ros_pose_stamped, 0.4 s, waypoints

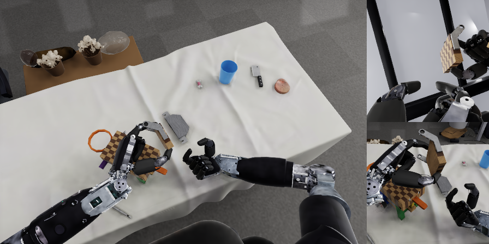R 323 -131 152, 25 26 93, -22 95 -20, 23, tips 27 20 143, 16 65 141, 2 26 75, -14 30 76, -32 34 79. L 356 -49 222, 21 -97 -8, 91 16 39, 63, tips -16 4 143, -6 89 137, 6 33 70, 22 35 69, 39 39 70. Camera 125 -7 764, 41 -18 -89, -39 -92 1
right_pose: {position: {x: 0.3235, y: -0.1306, z: 0.1524}, orientation: {x: -0.117, y: 0.141, z: 0.096, w: 0.978}}
right_gripper: {position: 0.0230}
right_thumb: {thumb_x: 0.0274, thumb_y: 0.0195, thumb_z: 0.1430}
right_index: {index_x: 0.0162, index_y: 0.0645, index_z: 0.1410}
right_middle: {middle_x: 0.0018, middle_y: 0.0264, middle_z: 0.0746}
right_ring: {ring_x: -0.0144, ring_y: 0.0297, ring_z: 0.0761}
right_little: {little_x: -0.0317, little_y: 0.0335, little_z: 0.0787}
left_pose: {position: {x: 0.3563, y: -0.0487, z: 0.2217}, orientation: {x: 0.566, y: 0.470, z: -0.313, w: 0.601}}
left_gripper: {position: 0.0626}
left_thumb: {thumb_x: -0.0157, thumb_y: 0.0042, thumb_z: 0.1425}
left_index: {index_x: -0.0063, index_y: 0.0893, index_z: 0.1375}
left_middle: {middle_x: 0.0057, middle_y: 0.0330, middle_z: 0.0695}
left_ring: {ring_x: 0.0221, ring_y: 0.0346, ring_z: 0.0686}
left_little: {little_x: 0.0387, little_y: 0.0388, little_z: 0.0695}

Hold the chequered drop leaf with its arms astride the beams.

right_pose: {position: {x: 0.3244, y: -0.1304, z: 0.1474}, orientation: {x: -0.114, y: 0.148, z: 0.095, w: 0.978}}
right_gripper: {position: 0.0292}
right_thumb: {thumb_x: 0.0274, thumb_y: 0.0196, thumb_z: 0.1430}
right_index: {index_x: 0.0162, index_y: 0.0636, index_z: 0.1407}
left_pose: {position: {x: 0.3567, y: -0.0547, z: 0.2256}, orientation: {x: 0.545, y: 0.473, z: -0.311, w: 0.618}}
left_gripper: {position: 0.0164}
left_thumb: {thumb_x: -0.0157, thumb_y: 0.0041, thumb_z: 0.1425}
left_index: {index_x: -0.0063, index_y: 0.0891, index_z: 0.1375}
